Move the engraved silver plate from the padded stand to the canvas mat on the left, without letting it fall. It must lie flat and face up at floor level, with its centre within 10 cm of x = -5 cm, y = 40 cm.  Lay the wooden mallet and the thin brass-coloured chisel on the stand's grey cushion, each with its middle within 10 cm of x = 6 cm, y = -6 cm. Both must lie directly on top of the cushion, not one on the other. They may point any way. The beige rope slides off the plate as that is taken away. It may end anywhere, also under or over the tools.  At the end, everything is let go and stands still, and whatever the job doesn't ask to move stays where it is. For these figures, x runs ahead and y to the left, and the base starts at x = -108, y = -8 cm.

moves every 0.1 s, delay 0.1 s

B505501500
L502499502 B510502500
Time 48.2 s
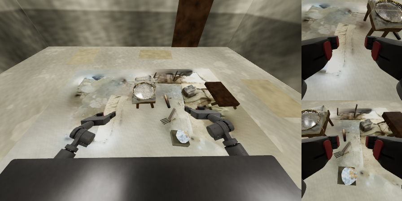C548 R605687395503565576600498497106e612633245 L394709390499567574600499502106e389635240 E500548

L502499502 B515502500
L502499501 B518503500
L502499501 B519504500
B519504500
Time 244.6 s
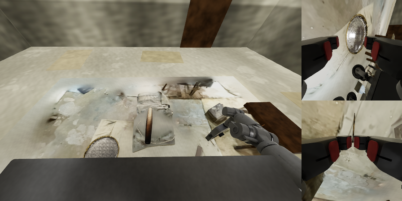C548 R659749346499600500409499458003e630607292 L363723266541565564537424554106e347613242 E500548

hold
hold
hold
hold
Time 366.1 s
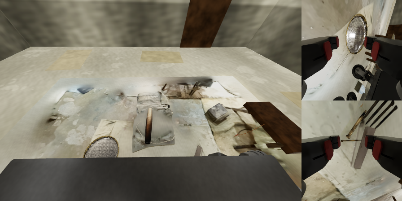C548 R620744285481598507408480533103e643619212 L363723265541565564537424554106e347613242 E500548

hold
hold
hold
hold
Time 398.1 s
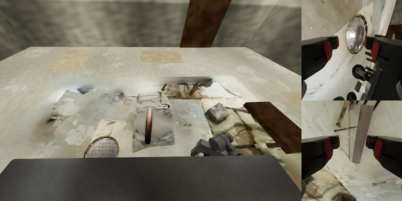C548 R617745299504600498412505548106e625631235 L363723265541565564537424554106e347613242 E500548

R504500498
R505500498
R504500498
R504500498
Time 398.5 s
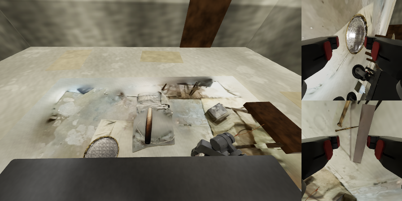C548 R618745299504600498413505548106e626631234 L363723265541565564537424554106e347613242 E500548

R505500498
R504500497
R502500499
hold
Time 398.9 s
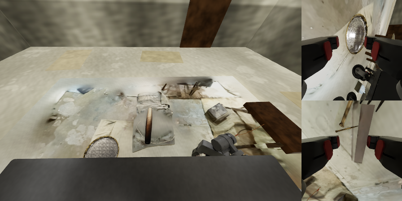C548 R620745298505600498413505549106e626631234 L363723265541565564537424554106e347613242 E500548

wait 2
R495499502499500499500
R490498504499500498500
R490498504499500498500
R491499498
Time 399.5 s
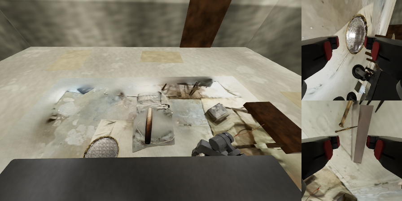C548 R618745298507600496413508548106e624631235 L363723265541565564537424554106e347613242 E500548

R491500491499500499500
R492500489
R493500491
R494500492500500499500
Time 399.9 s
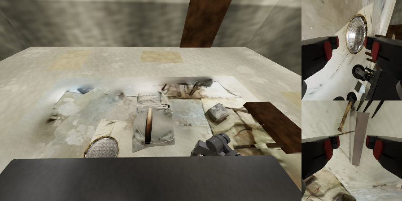C548 R615744295508600495413509548106e622632234 L363723265541565564537424554106e347613242 E500548

R493499490
R492499488499501499500
R493500491
R499501495
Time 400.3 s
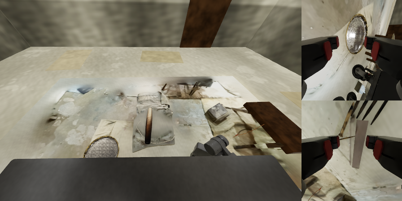C548 R612744291510599494413511549106e621632232 L363723265541565564537424554106e347613242 E500548

R504501496
R504500496
R505500496
R506501496500499500500
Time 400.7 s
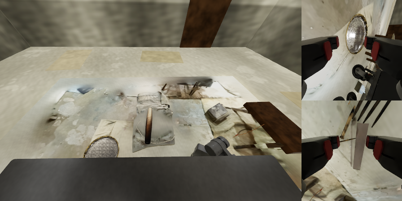C548 R613744289509599494414511549106e621632230 L363723265541565564537424554106e347613242 E500548

R507501497
R506500498e500500494
R506500498500499500500e499500494
R504500499
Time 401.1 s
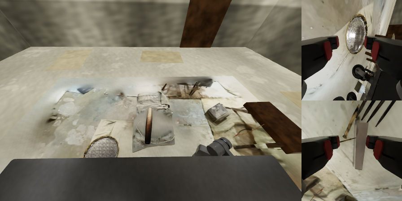C548 R617744288510599495413511548106e623631228 L363723265541565564537424554106e347613242 E500548

R498497503501497502500
R493494507502496504500
R498491505504495507500
R505489501506494511500
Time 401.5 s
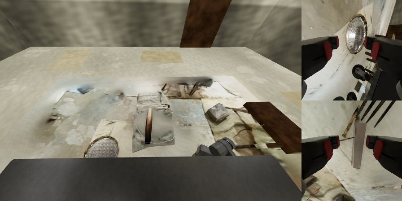C548 R615743289505600497410506544106e624631226 L363723265541565564537424554106e347613242 E500548

R506491500505496509500
R503497500502499503500
hold
hold
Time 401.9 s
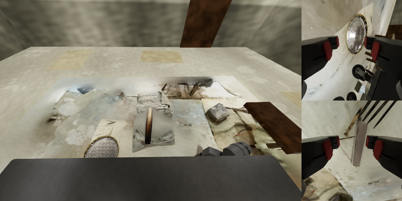C548 R618740288497600501408496540106e631627219 L363723265541565564537424554106e347613242 E500548

hold
hold
R503500496500508500500
R508501493499516499500
R508501492499518499500
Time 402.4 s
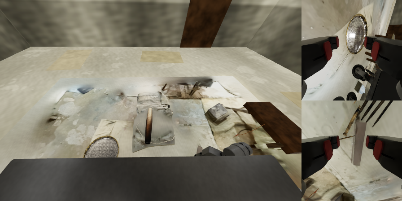C548 R619740288497600502413496549106e630627218 L363723265541565564537424554106e347613242 E500548

R507501489499518499500
R507501488499518499500
R507501489500518499500
R507501490500518500500
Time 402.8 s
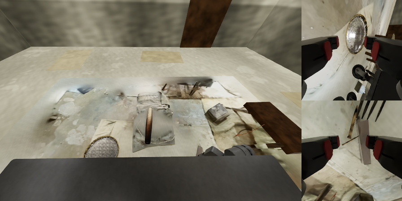C548 R622740283499600502430498571106e625628214 L363723265541565564537424554106e347613242 E500548

R507501490499518500500e482504494
R507501489499518499500e480504495
R507501489499518499500
R506501490499518499500
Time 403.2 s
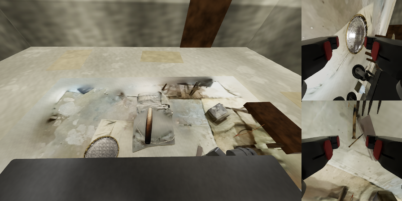C548 R625741280500600501451499587106e619629211 L363723265541565564537424554106e347613242 E500548

R506501489499518499500
R506501489499518499500
R507501490499518499500
R507500490500518499500
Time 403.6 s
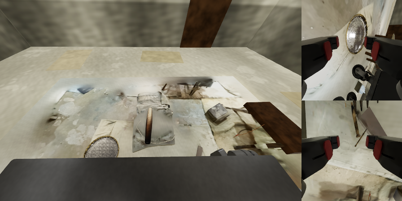C548 R628741275502600499477501597106e613629209 L363723265541565564537424554106e347613242 E500548

R507500489500518500500
R507501489499518500500e483503501
R506501490499517499500e483503503
R504501493499511499500
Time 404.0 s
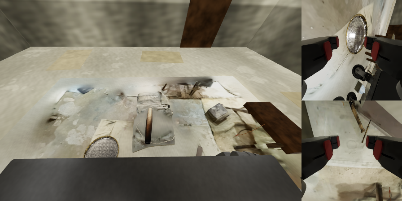C548 R631741270502600498503502600106e608630208 L363723265541565564537424554106e347613242 E500548

R503501495500509500500
R504500494500512500500
R505500494499512499500
R504501495499510499500
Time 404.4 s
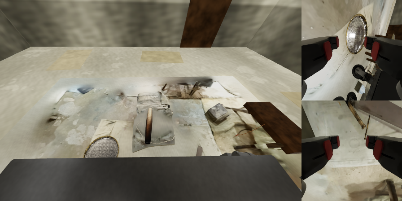C548 R633741267503600497519503598106e605630208 L363723265541565564537424554106e347613242 E500548

R504501494500509500500
R504500495500509500500
R503500495500509500500
R501501497500505500500e505499496
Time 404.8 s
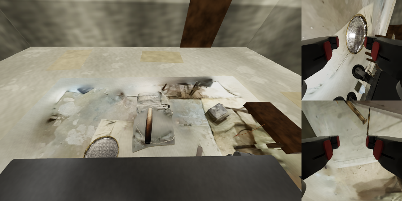C548 R634741266502600496532503595106e604630208 L363723265541565564537424554106e347613242 E500548

R501502498499504500500e507499497
R501503498499505499500
R501504497500505499500
R501504497500505500500
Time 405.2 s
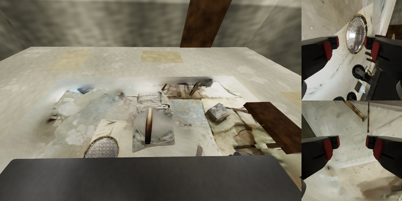C548 R635742265503600496538503593106e605630208 L363723265541565564537424554106e347613242 E500548

R500502499500503500500
R499502500
R499504500e507499497
R499505500e508498496
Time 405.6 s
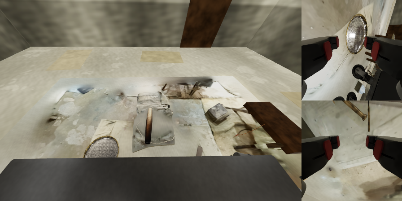C548 R634743265503600496540503591106e604630208 L363723265541565564537424554106e347613242 E500548

R499504500
R498504501
R499504501
R499503500
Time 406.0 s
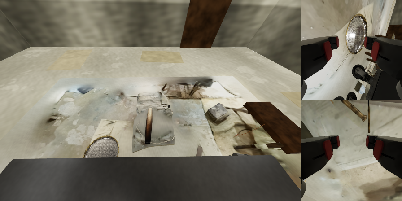C548 R634745265503600495540503591106e606630207 L363723265541565564537424554106e347613242 E500548

hold
Re504499498
Re505499499
hold
